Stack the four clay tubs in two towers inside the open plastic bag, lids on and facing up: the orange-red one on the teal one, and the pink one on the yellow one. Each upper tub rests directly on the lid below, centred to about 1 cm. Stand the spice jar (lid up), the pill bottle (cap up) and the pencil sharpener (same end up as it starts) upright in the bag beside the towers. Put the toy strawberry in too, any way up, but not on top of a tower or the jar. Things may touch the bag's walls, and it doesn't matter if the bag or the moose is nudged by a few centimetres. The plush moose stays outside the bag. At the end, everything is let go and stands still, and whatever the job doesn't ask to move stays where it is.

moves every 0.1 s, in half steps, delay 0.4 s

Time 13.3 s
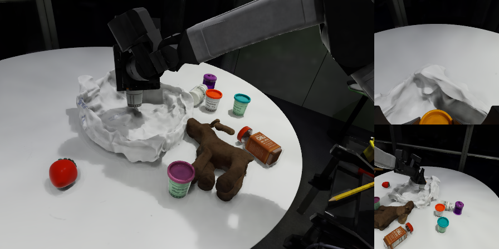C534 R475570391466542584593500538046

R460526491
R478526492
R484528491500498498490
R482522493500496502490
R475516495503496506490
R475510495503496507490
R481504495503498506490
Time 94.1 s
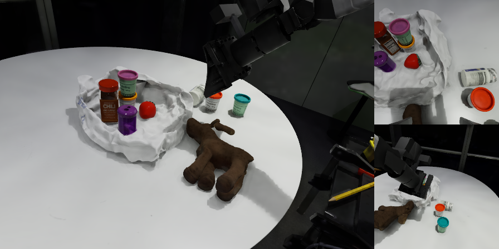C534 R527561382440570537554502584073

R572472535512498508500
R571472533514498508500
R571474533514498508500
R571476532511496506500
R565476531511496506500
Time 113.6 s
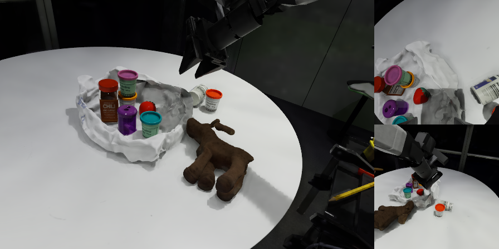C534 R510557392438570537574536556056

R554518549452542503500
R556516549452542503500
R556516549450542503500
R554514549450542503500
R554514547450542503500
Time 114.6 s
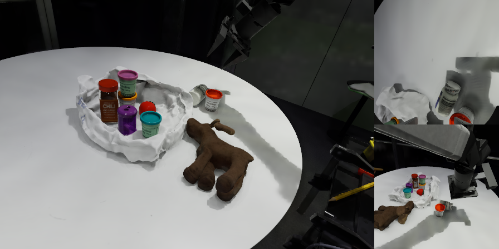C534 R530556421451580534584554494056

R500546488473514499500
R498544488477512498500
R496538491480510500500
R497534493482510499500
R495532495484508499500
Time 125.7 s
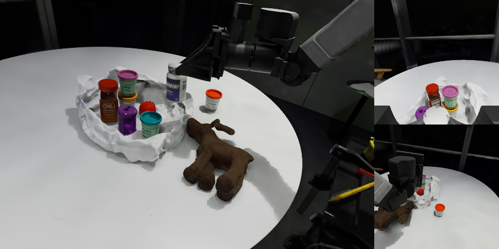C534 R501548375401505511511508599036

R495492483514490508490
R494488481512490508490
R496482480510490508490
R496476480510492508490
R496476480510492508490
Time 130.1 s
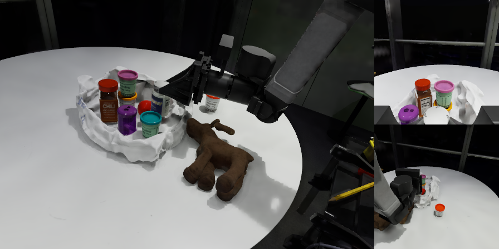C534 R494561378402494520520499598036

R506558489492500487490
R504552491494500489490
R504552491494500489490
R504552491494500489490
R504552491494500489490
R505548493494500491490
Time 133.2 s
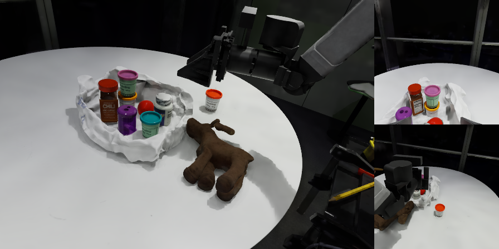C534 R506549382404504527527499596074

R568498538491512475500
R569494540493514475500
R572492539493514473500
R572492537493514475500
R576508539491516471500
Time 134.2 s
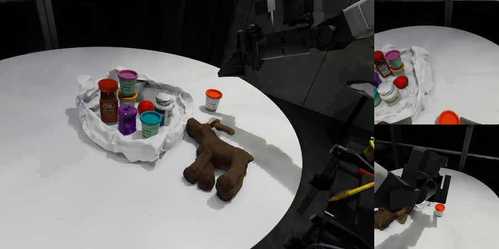C534 R534554399419541542546500589074

R503538506494502489500
R499532506495502493500
R496520509499502494500
R493514507
R491514508499502496500
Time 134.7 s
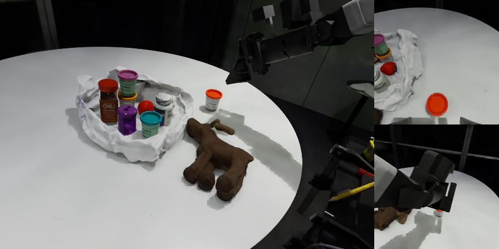C534 R540559401426552543551500586074

R491514506
R491512508
R495506505
R495502507
R493498507
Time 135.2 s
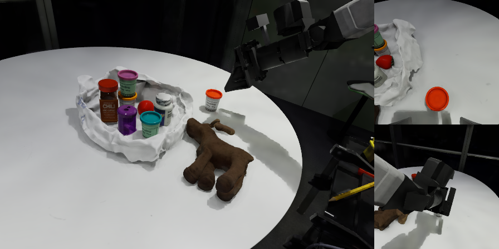C534 R540565401429557541551501586074

R493500507
R493498507
R493498507
R493496507
R493494507
R495494505
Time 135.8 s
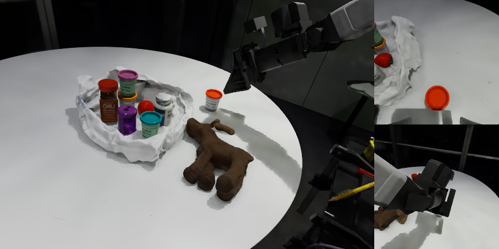C534 R540566401430558541552502586074

R497494505
R497494505
R497494505
R498496502
hold
hold
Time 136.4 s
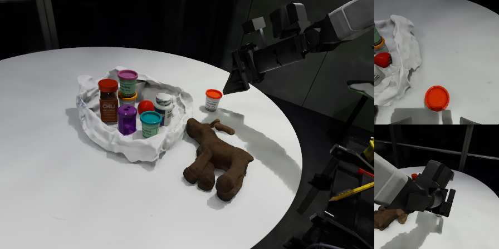C534 R540567401430558541552501586074

hold
hold
hold
R484510511502500502500
R468518524505500503500
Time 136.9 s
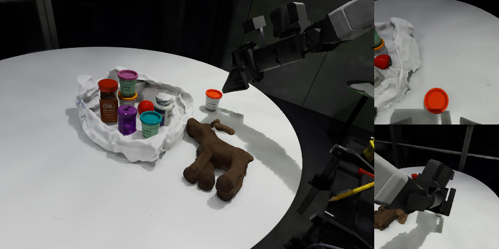C534 R539566402430557542552501586074

R457532530
R458534528
R464528525
R475514521
R479508518
R481508516
R480510514
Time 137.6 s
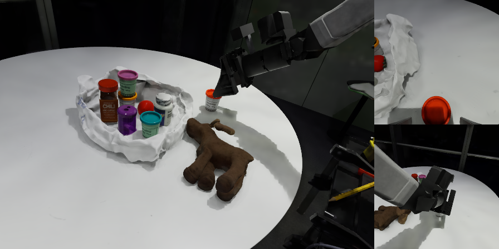C534 R534572405429557542551500586074

R484514511
R489512508
R496512503498502500500
R501512496496502499500
R503512493493502497500
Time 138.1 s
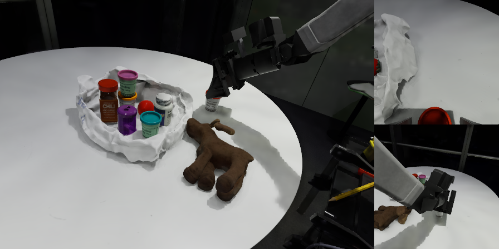C534 R530575408429556543551499586074

R503512493493500497500
R503512493493500497500
R503512493493500497500
R505512493493502497500
R505512493493502497500
R505512493493502497500
R505512493495500497500
R505508493
R503506495
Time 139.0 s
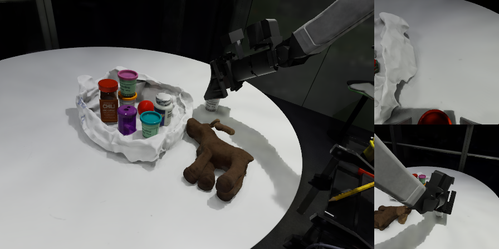C534 R529577409429556543551499586074

R502504498
hold
hold
hold
hold
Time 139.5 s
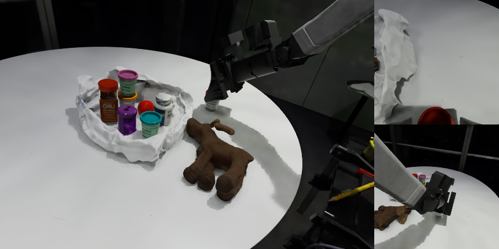C534 R529578408430557542551500586074

R500498500500500500460
R500498500500500500460
R500500500500500500460
R500500500500500500460
R500500500500500500460
R500498500500500500460
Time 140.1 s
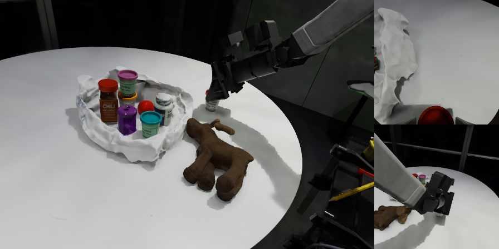C534 R530578408430558542551501586053

R500462498503498504490
R502426498508498509490
R505390495510490510490
R507354497514484512490
R493342473515472514490
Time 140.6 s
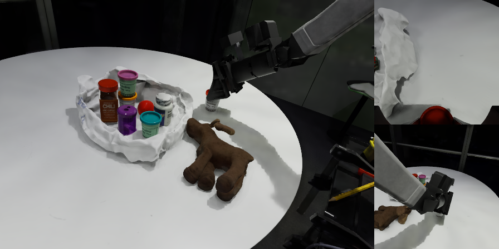C534 R530578408430558542551501586047

R478348447512462510490
R466382427509458506490
R460414416505460503490
R454436409502460502490
R454448409502462502490
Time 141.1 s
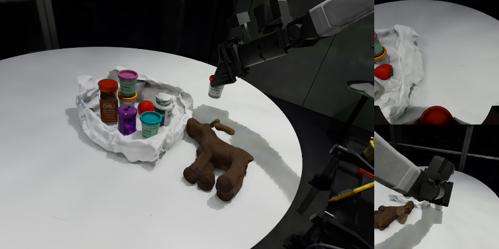C534 R530566406427556539547500588047

R454444415505464505490
R453438423508468509490
R452452426505468507490
R450470430503470506490
R453488435501470504490
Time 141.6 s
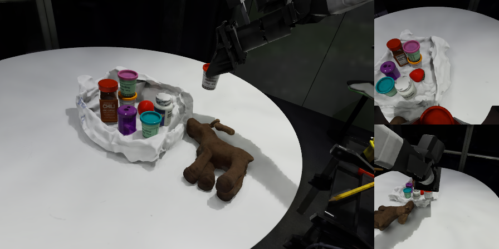C534 R521554391420557521526501597047

R453486432501470504490
R450484428501468504490
R450480426501468504490
R444474427503468507490
R445474435503470507490
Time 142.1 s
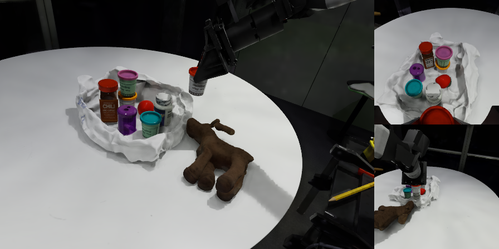C534 R512552377418557507509501600047

R451476444503472507490
R462480458503478507490
R479498475501484504490
R490512490500488502490
R493520497500490500490
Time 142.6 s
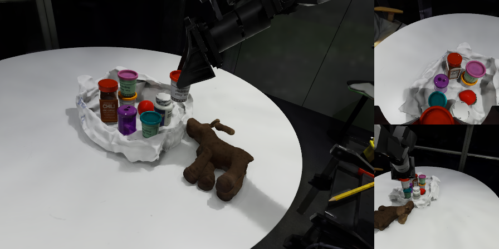C534 R501550363418557492492501600047

R494518499500492502490
R494510499501492504490
R494504499503492506490
R492504500503492506490
R492508500503494504490
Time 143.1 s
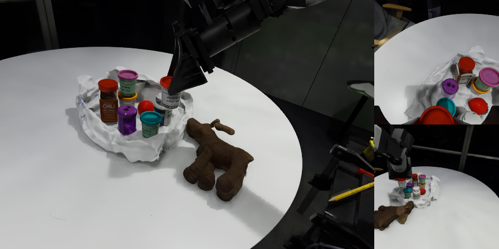C534 R498553359420558487485502599047

R492508500501494506490
R492500500501494506490
R492494500503494507490
R492490500503494507490
R492490500503494507490
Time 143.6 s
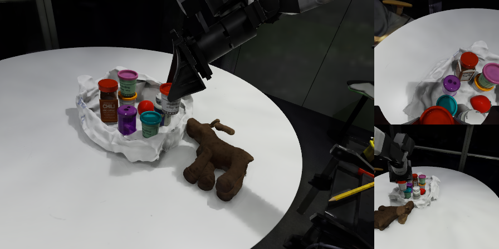C534 R498556359421560486485503599047

R492490500503494507490
R492490500503494507490
R492490500501494508490
R492490501501496508490
R493492503501498508490
R495494505
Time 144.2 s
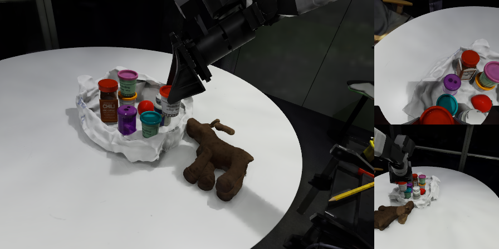C534 R498557359422561486484503599047

R499498504
hold
R504504499
R506506499
R506506499
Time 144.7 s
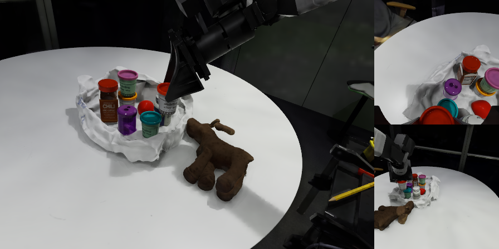C534 R496556359420558484481501598047

R504504499
hold
hold
hold
R485508509
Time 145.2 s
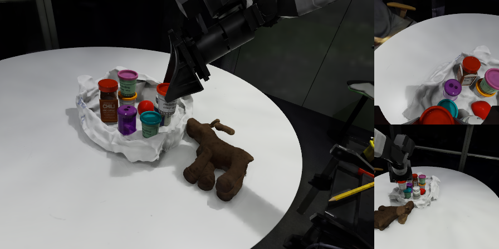C534 R496556359420557484481501598047

R469516518499502496490
R454518527502502500490
R447508530505502503490
R456498528505502507490
R462488525508504509490
R468492522507504507490
R471498522505504507490
R473504519505504505490
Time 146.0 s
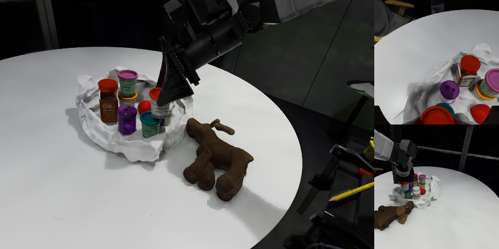C534 R492561361421558483481502598047

R475504519505504505490
R482500513504502501490
R487498508502502500490
R491496506500502498490
R493496505
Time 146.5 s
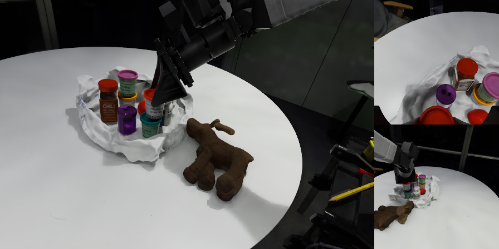C534 R489563363420557484481501598047

R493496505
R493496505
R493496505
R493496505
R494498503
hold
R504508499
R506510497
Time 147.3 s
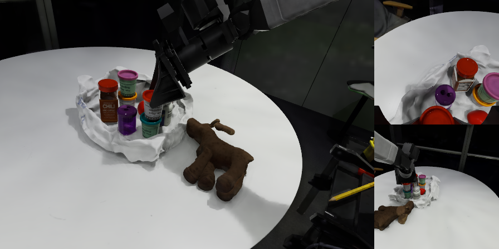C534 R488563363419557484481501598047

R504506499
hold
hold
hold
R498498498500500502516
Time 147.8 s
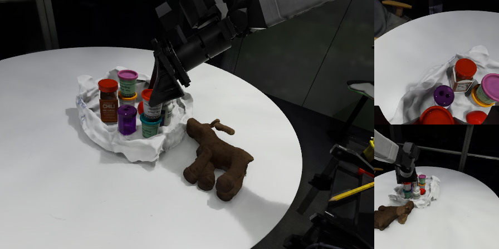C534 R488563364420558484482501598047

R498498498500500502516
R498498498500500502516
hold
hold
hold
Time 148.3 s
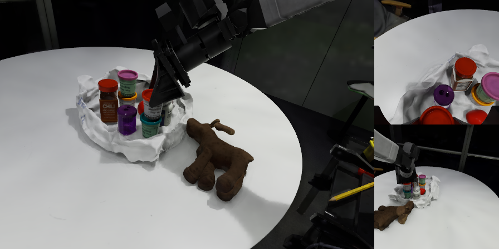C534 R488563364420558485482501598054

hold
hold
R511464506503500504500
R525432512505502505500
R540410517505506503500
R552394517506510501500
